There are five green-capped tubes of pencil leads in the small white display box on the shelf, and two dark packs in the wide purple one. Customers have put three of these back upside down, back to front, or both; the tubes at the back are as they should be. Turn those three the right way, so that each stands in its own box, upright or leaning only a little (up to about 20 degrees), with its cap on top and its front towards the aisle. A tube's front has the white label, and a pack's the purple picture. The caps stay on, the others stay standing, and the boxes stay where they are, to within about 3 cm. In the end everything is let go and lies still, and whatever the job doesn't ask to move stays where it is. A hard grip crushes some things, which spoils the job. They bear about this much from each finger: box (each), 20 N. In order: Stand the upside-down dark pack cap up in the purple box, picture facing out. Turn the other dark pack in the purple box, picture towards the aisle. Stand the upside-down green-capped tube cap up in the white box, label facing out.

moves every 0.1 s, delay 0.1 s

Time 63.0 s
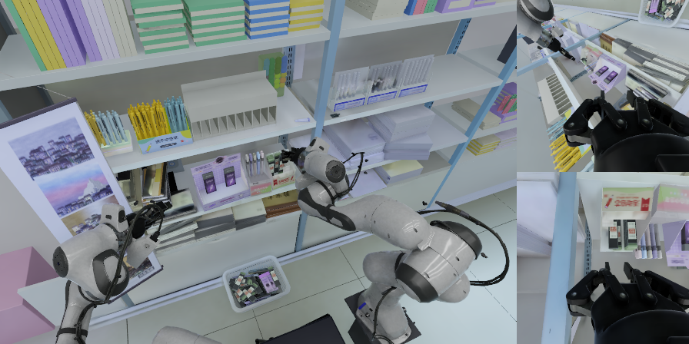C544 R528714494466547582407499463040e606674346 L423704411545543578438578492057e414716249

R494522504496498496500
R494521502497498496500
R494521501497498496500
R495522500497498496500
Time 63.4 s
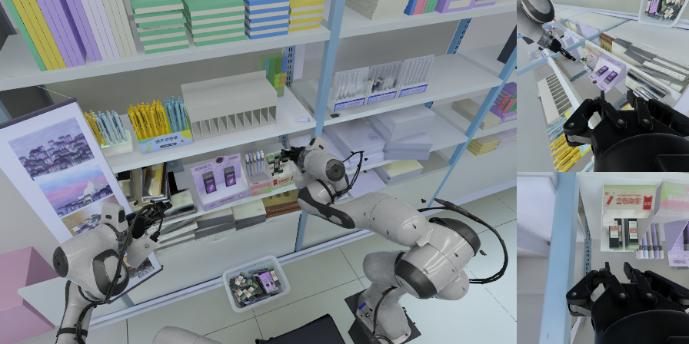C544 R528714495466547582407499462040e606674348 L423704411545543578438578492057e414716249

R496520500497499497500
R498515500497499499500
R499508500
R500503499
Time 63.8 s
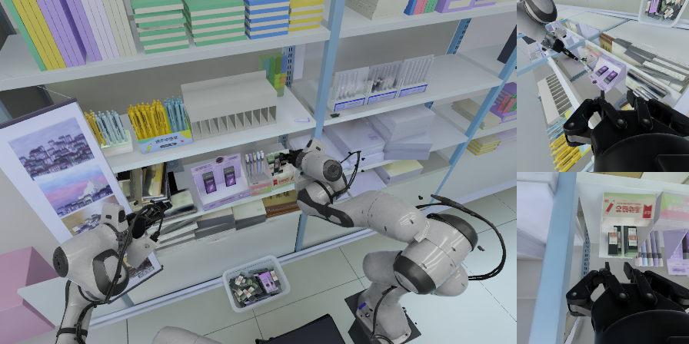C544 R527719495466550580408501460040e605673350 L423704411545543578438578492057e414716249

hold
R500498498
R500497498
R500497498
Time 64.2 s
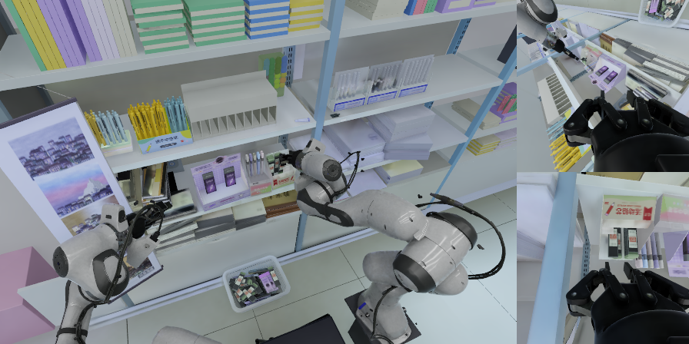C544 R527720496466551579408501460040e605672351 L423704411545543578438578492057e414716249

R500497498
R500498498
R500498498
hold
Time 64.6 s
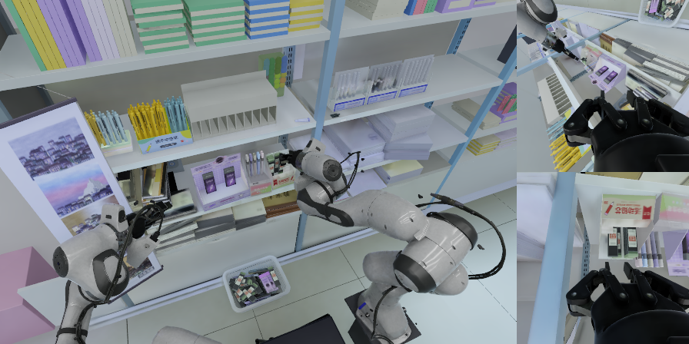C544 R527720495466550579408500461040e605672351 L423704411545543578438578492057e414716249

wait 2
R502502500
R502502500
R501508505
R501514510
R499518514
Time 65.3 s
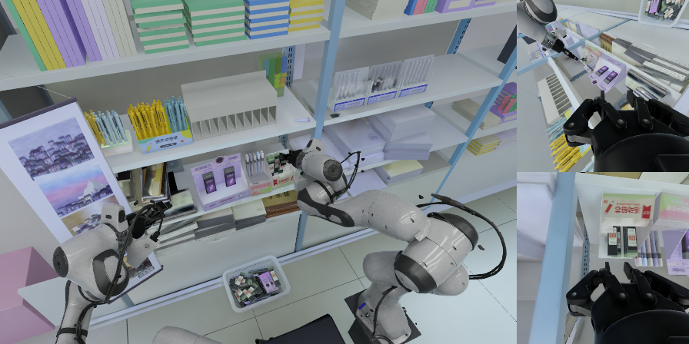C544 R527719495466550579408500460040e605672351 L423704411545543578438578492057e414716249

R497519517
R496515515
R495513514
R495510513
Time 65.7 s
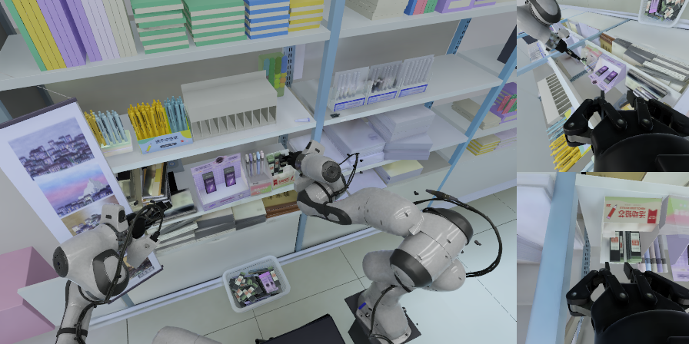C544 R527724498466551579408500460040e604672354 L423704411545543578438578492057e414716249

R494508513
R494507513
R493506514
R493506514
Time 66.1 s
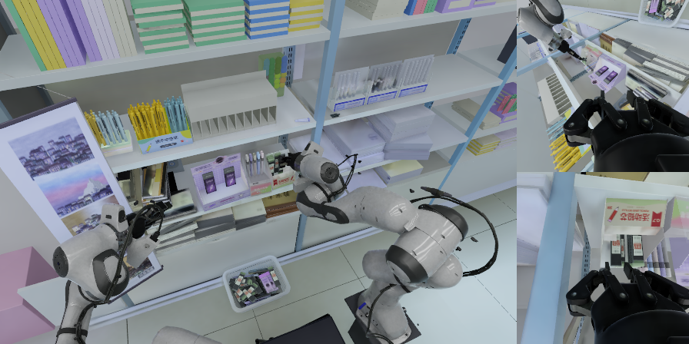C544 R526727500466551579408501461040e602671357 L423704411545543578438578492057e414716249

R493505513
R494503511
R494500510
R495499508
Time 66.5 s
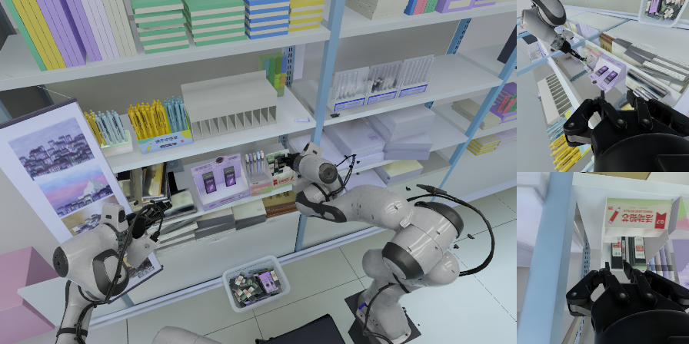C544 R526729501466551579408501461040e600671359 L423704411545543578438578492057e414716249

R495498508
R495498507
R495498507
R496499506
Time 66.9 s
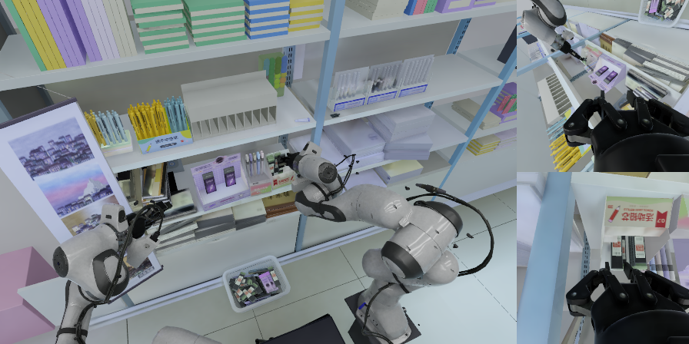C544 R525728502466550579408501461040e600671359 L423704411545543578438578492057e414716249

R498500505
R499500503
hold
hold
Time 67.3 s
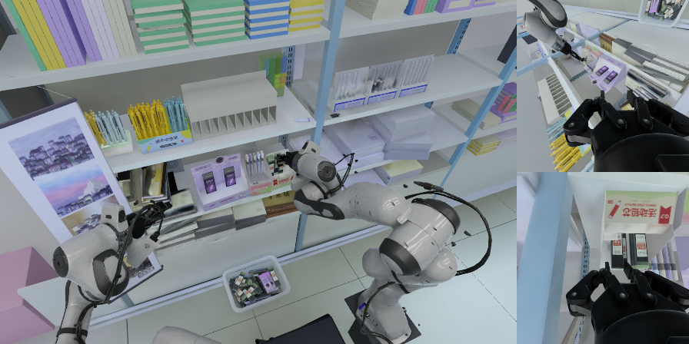C544 R525728503466550579408500461040e599671361 L423704411545543578438578492057e414716249

hold
hold
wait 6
R501500499500500499460
R501500499500500499460
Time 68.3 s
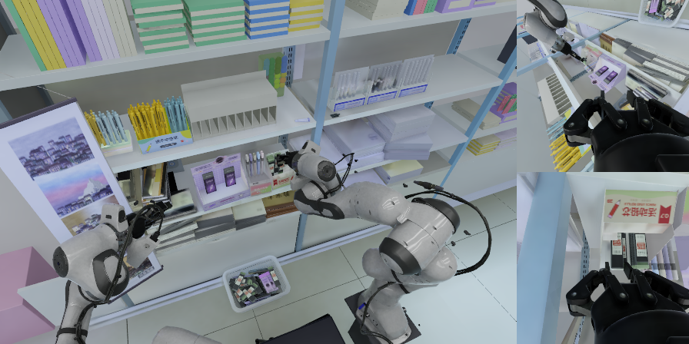C544 R524728503466550579408500461038e599670361 L423704411545543578438578492057e414716249

R501500499500500499464
R501500499500500499471
R501500499500500500471
R501500499500500500471
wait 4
R501488499 L504499501500499499500
R501475498 L508499503499498498500
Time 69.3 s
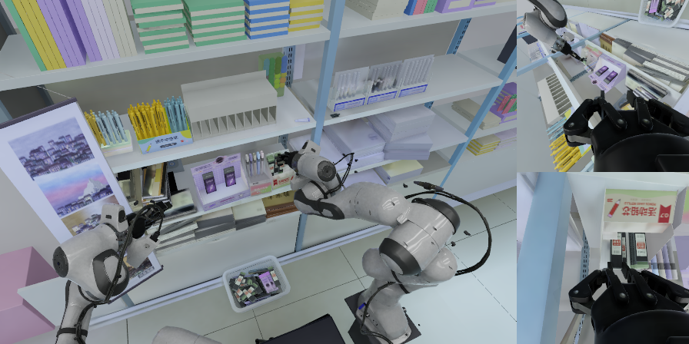C544 R524728503466550580408500460029e599671361 L423704411545543578438578492057e414716249

R502462496502500500490 L514497505498497497500
R502453494505500502490 L520495507497496496500
R502451490508500503490 L526494509496494496500
R504454487511500505490 L529493511495493495500
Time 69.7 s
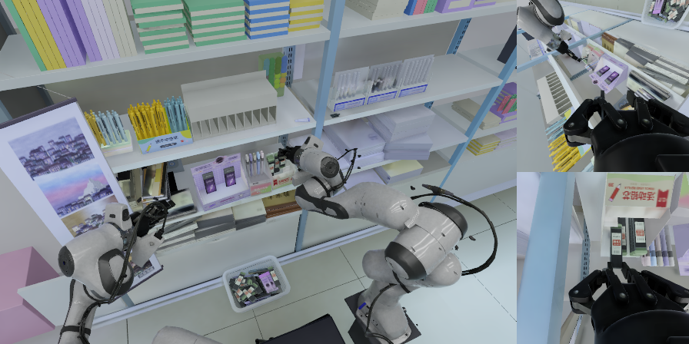C544 R525718502465547581408500460029e602671357 L426703412544543579441580490057e414715249

R507458480511501505490 L531494512495493494500
R512463474511501505490 L531494513494492494500
R517474465507501505490 L527496513495493494500
R521483457504501504490 L524497512495493494500
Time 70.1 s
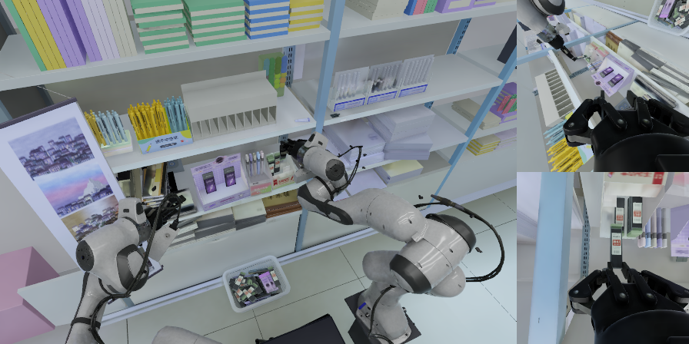C544 R526705497463537585408502460029e605674349 L435701415541544580446582483057e416710250

R523490453502501504490 L520498510495494495500
R520496454496502510490 L522497511495493494500
R517499456492503516490 L524496511495492494500
R509502466488503521490 L527496512495492494500
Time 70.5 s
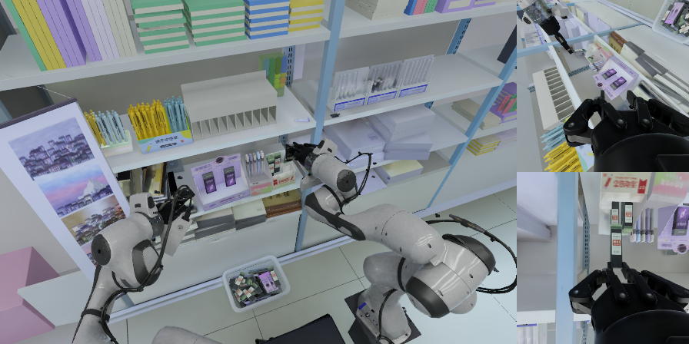C544 R530700485461533586409498460029e612678337 L442699417539545581451584477057e419705252

R503504474485503523490 L528497513495491494500
R498506483483502524490 L527498514495491494500
R494507488482502524490 L526498514495490493500
R491508490482502524490 L525499515494490493500
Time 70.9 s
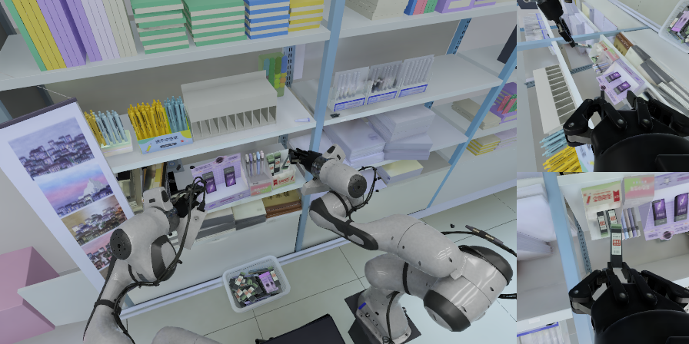C544 R532699477456533583411474463029e621681333 L452697420536545582458586471057e422700255

R488508491481502524490 L524499515494490493500
R487509492481502524490 L524498515494490494500
R486508492480502524490 L523497516495490494500
R486508492480502523490 L524495517495490494500
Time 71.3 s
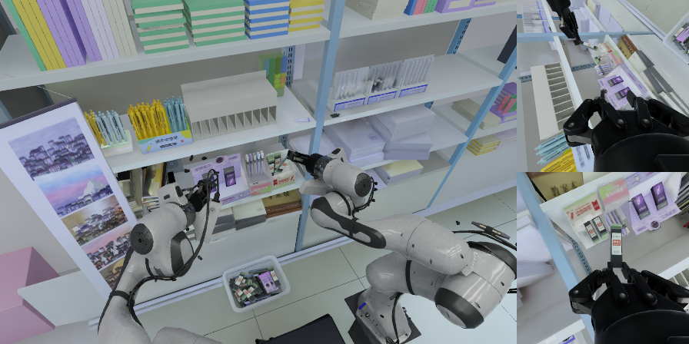C544 R530700474450535579418452469029e627681334 L460696423533546582466587465057e427695257

R486508492479502523490 L524495517495490493500
R486507492479502522490 L524494518495490493500
R485507492478502522490 L524494518495490493500e539476515
R485506492478502522490 L524495519495490493500e540477516
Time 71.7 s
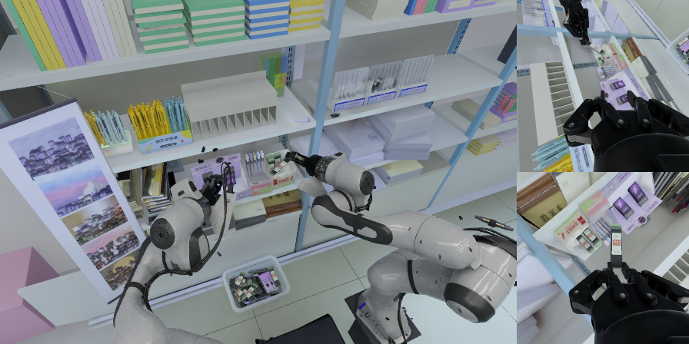C544 R528701471443536574432428483029e633679338 L470694426529546584476588459057e434689260

R484505492477502521490 L524496520495490493500
R483504492477502521490 L524497521495489493500
R483503492477502521490 L524497522495489493500
R482502492476502520490 L523499524496489492500
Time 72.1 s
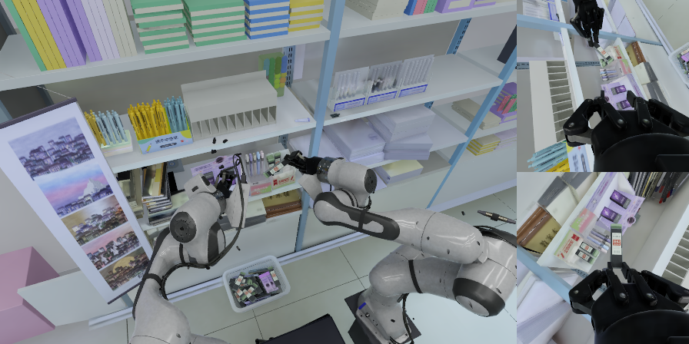C544 R525702468437538568448414500029e637678341 L478692429525548584485588455057e443684263

R482502492476502520490 L523500525496489492500
R482502492475503519490 L520503526496490492500
R482501492475503519490 L519505527495490492500
R481501492475503519490 L516507527496490492500
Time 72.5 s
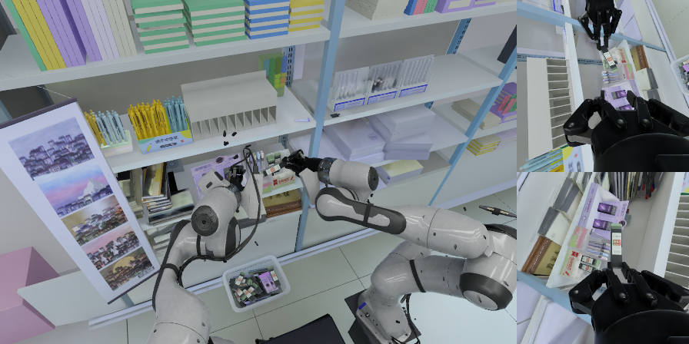C544 R523703465431539562465408519029e641677345 L486692434521548585496587452057e451680268

R482501493474502519490 L514508527496490492500
R482501493475502517490 L510508524497491493500
R482501494475502516490 L507507521497493494500
R485500496482502512490 L504510525497495496500
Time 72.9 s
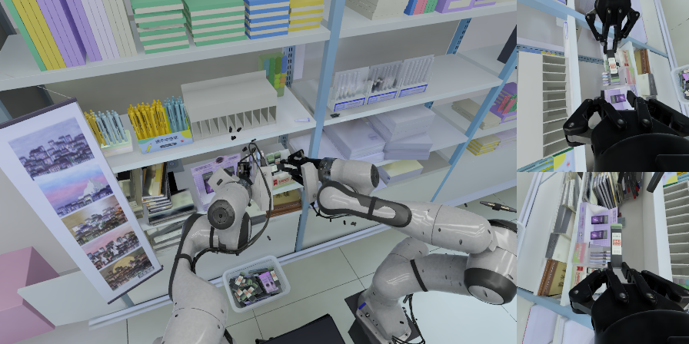C544 R520704462426539555482410540029e644677348 L491694439517549586506586450057e457677273

R487499499488501508490 L503512527498497497500
R489499500492501504490 L501512525498498498500
R490499501494500503490 L500513525498498498500
R491499502495500502490 L500512523
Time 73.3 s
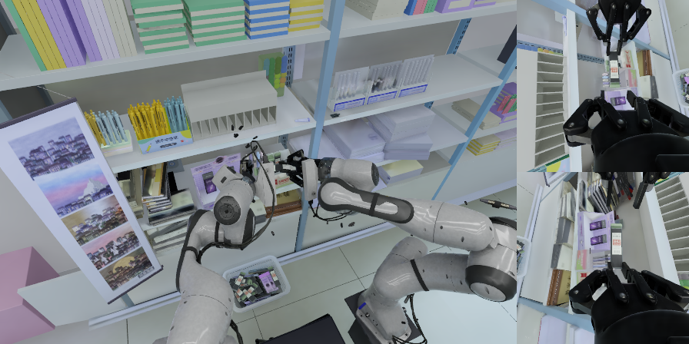C544 R519704461424539552488413548029e645676349 L493696444516549586508586449057e460675278

R492499503496501502490 L500510521
R493500503497501502490 L500509519
R494500503 L498507515
R496500502 L498506514
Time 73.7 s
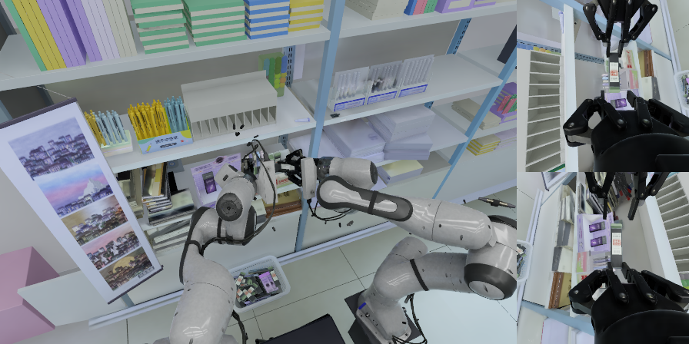C544 R517704461424540551490415551029e644676350 L494699448516549586509586449057e461673282

L497506514
L498507515
R502499499 L498508515
R502500499 L497507513
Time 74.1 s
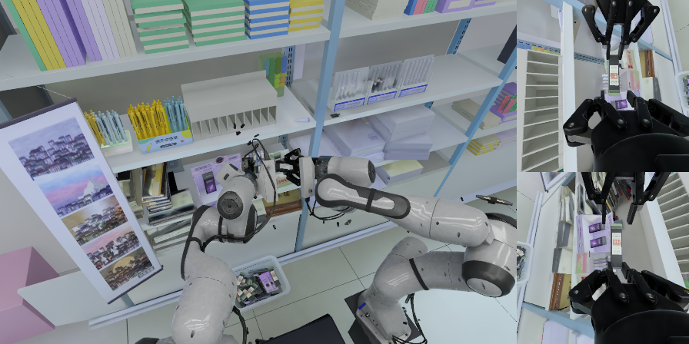C544 R516704462423540550490415552029e643675351 L494699450516549586509586449057e461672284

R502500499 L497505511
R502500499 L496504509
R502500499 L496503507
R502500498 L496503507
